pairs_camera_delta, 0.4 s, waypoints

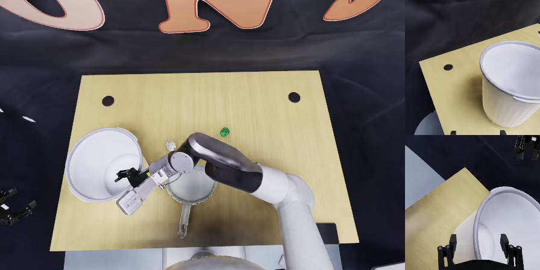R -223 159 689, -75 44 50, -58 -80 -16, 69. L -529 187 674, 40 -47 79, 88 45 -17, 69. Camera 982, 0 -35 -94

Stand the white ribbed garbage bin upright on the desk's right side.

R: position x=-31 y=+14 z=+25 rotation rx=+0.0 ry=-0.1 rz=-0.4 grip=-11
